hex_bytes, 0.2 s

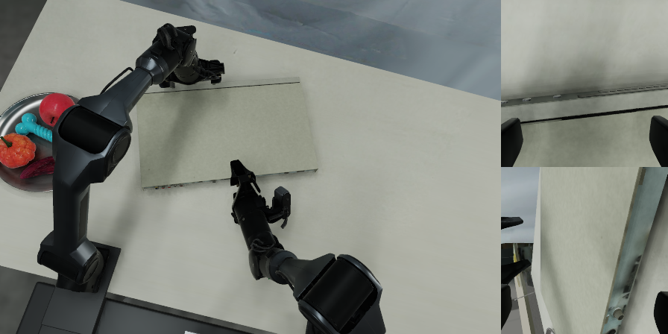R 64 875 264, -25 45 86, 13 89 -43, 100. L -50 865 514, 11 97 23, 99 -13 8, 92. Camera 953, 10 94 32, 99 -11 0

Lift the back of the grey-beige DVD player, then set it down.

7FF8057FE8008008000008809AE87E7CB80C7E1109
